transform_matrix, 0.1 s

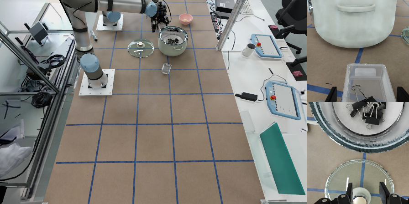R 429 5 193, 0 0 -100, 10 -100 0, 44. L 518 240 23, 19 -87 -45, -98 -21 0, 88. Camera 429 -1113 1015, 0 48 -88, 100 0 0
right matrix: 0.995 0.097 -0.001 0.429 0.097 -0.995 -0.001 0.005 -0.001 0.001 -1.000 0.193; gripper: 0.044
left matrix: 0.096 -0.978 0.186 0.518 -0.444 -0.209 -0.871 0.240 0.891 0.001 -0.454 0.023; gripper: 0.088

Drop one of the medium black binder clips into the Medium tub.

right matrix: 0.995 0.097 0.000 0.429 0.097 -0.995 -0.001 0.005 0.000 0.001 -1.000 0.194
left matrix: 0.096 -0.978 0.186 0.519 -0.444 -0.209 -0.871 0.240 0.891 0.001 -0.454 0.024; gripper: 0.084
